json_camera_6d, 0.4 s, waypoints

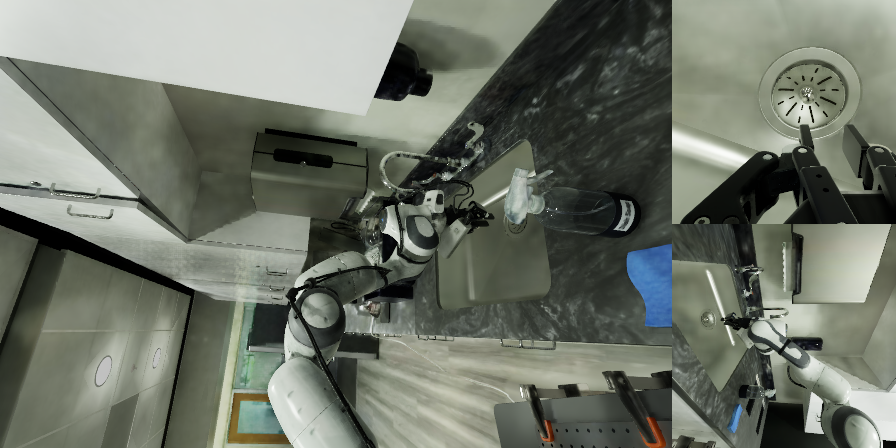R 468 -12 1001, 97 1 25, -19 68 71, 30. Camera 555, -98 -11 -14
{"arm": {"position": [0.468, -0.012, 1.001], "rotation": [0.159, 0.737, -0.657, -0.187, 0.676, 0.713], "gripper": 0.030}}

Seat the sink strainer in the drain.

{"arm": {"position": [0.470, -0.015, 1.002], "rotation": [0.162, 0.736, -0.658, -0.183, 0.677, 0.713], "gripper": 0.030}}
